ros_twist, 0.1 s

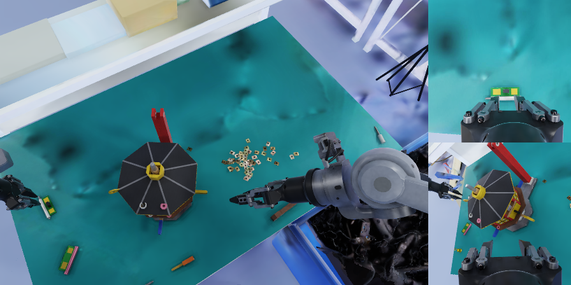R 349 -68 260, 19 68 -71, 36 -72 -60, 47. L 460 483 73, 7 -11 -99, -87 -49 -1, 26. Camera 167 11 906, 45 -5 -89, -12 -99 0

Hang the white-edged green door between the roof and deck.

right_twist: {linear: {x: 0.000, y: 0.000, z: 0.000}, angular: {x: 0.00, y: 0.00, z: 0.00}}
right_gripper: {position: 0.047}
left_twist: {linear: {x: -0.002, y: -0.012, z: -0.131}, angular: {x: 0.00, y: 0.00, z: 0.00}}
left_gripper: {position: 0.026}
